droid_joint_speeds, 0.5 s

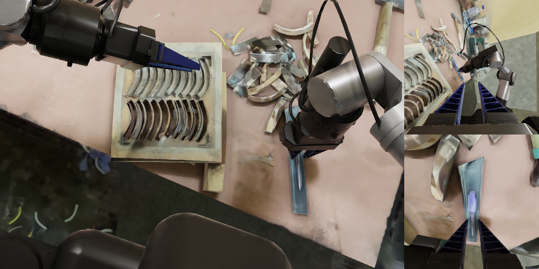R joints 67 -163 -75 -87 -120 82 -64, 356 -195 18, -18 -7 -98, 36 -93 0, 26. L joints 94 122 106 -111 175 42 94, 380 81 239, 24 -92 -30, -15 -34 93, 35. Camera 141 47 854, 22 -3 -98, 32 -94 10

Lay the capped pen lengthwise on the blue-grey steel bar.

[-0.22, -0.01, -0.10, 0.26, -0.16, 0.36, -0.11, 0.74, 0.00, 0.00, 0.00, 0.00, 0.00, 0.00, 0.00, 0.65]
